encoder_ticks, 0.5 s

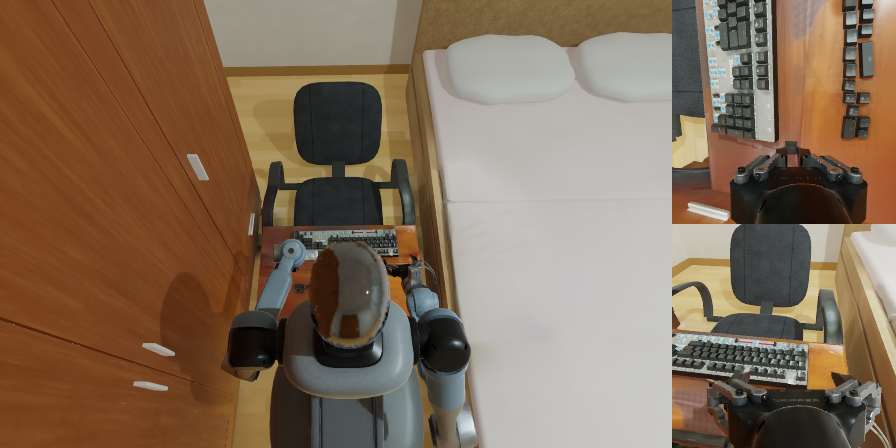R joints -89 80 30 116 6 -31 -5, 410 -205 140, 79 13 -60, 15 -99 -2, 104. L joints 56 -75 -11 -103 85 22 85, 414 199 82, 28 10 -96, -96 0 -28, 14. Camera -166 15 1526, 46 1 -89, -1 -100 -1
1038,2961,2392,3365,2120,1698,1994,104,2684,1198,1919,873,3012,2302,3011,14

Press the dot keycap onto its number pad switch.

1038,2961,2392,3365,2120,1698,1994,104,2534,1181,1948,1024,2967,2294,3023,10
